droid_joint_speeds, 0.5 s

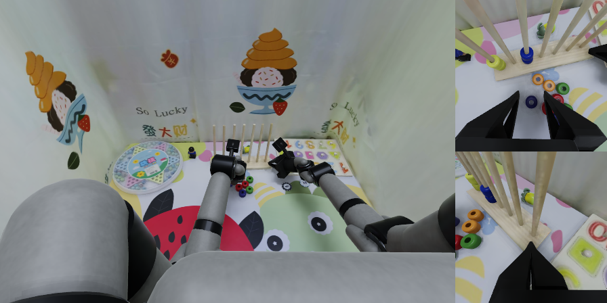R joints -9 13 -11 -67 -7 9 -39, 618 -114 23, 55 58 -60, 72 -69 0, 0. L joints 12 -6 -17 -106 -9 64 4, 544 52 58, 57 -9 -82, -18 -98 -2, 45. Torso joints 690. Base. Camera 64 58 674, 69 1 -72, 1 -100 0

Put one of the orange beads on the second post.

[0.00, 0.00, 0.00, 0.00, 0.00, 0.00, 0.00, 1.00, 0.04, -0.05, 0.03, 0.05, -0.10, -0.06, -0.07, 0.49, 0.000, 0.000, 0.000, 0.000]
